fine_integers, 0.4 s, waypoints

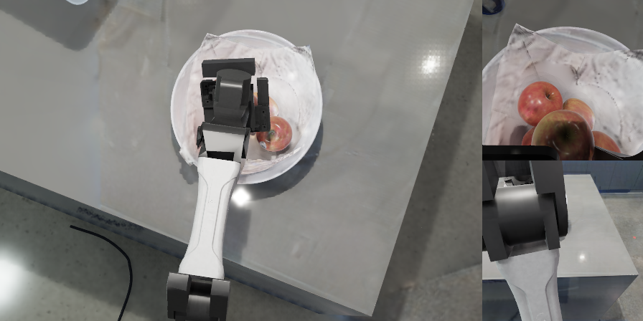R 521 100 166, 62 12 -77, 34 -93 13, 71. Camera 169 -31 1301, 23 8 -97, 35 -94 0
52064,9952,16571,28985,5742,10564,7119

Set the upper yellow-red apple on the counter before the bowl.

47687,6253,24841,28986,4123,11179,5440
